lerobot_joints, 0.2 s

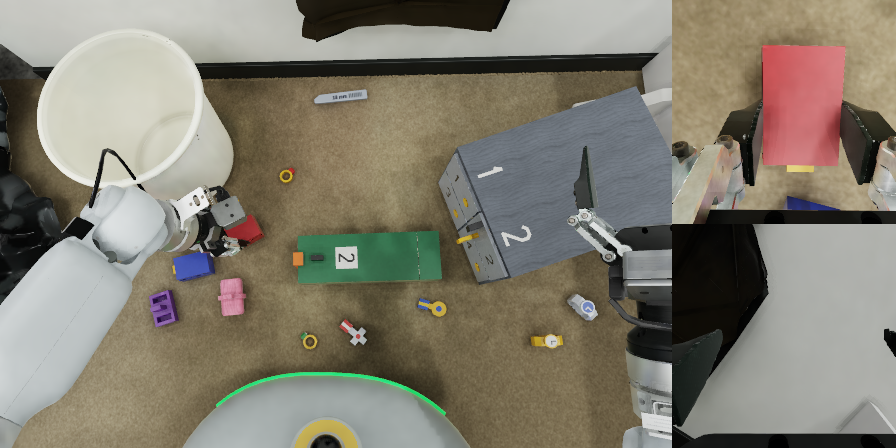R joints -90 82 38 111 -28 22 3, 464 -243 474, 98 13 18, -1 -80 61, 100. L joints 40 -60 10 -58 9 27 45, 443 252 31, 13 -23 -97, -86 -51 1, 46. Camera 306 1 860, 19 8 -98, 3 -100 -7
{"right_j1.pos": -90.3, "right_j2.pos": 82.1, "right_j3.pos": 37.7, "right_j4.pos": 111.4, "right_j5.pos": -28.4, "right_j6.pos": 22.4, "right_j7.pos": 3.1, "right_grip.pos": 100, "left_j1.pos": 39.8, "left_j2.pos": -60.5, "left_j3.pos": 9.6, "left_j4.pos": -57.6, "left_j5.pos": 9.5, "left_j6.pos": 27.4, "left_j7.pos": 45.3, "left_grip.pos": 46}

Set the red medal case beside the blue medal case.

{"right_j1.pos": -90.3, "right_j2.pos": 82.1, "right_j3.pos": 37.7, "right_j4.pos": 111.4, "right_j5.pos": -28.4, "right_j6.pos": 22.4, "right_j7.pos": 3.1, "right_grip.pos": 100, "left_j1.pos": 39.3, "left_j2.pos": -61.4, "left_j3.pos": 9.8, "left_j4.pos": -55.4, "left_j5.pos": 9.6, "left_j6.pos": 26.3, "left_j7.pos": 44.8, "left_grip.pos": 34}
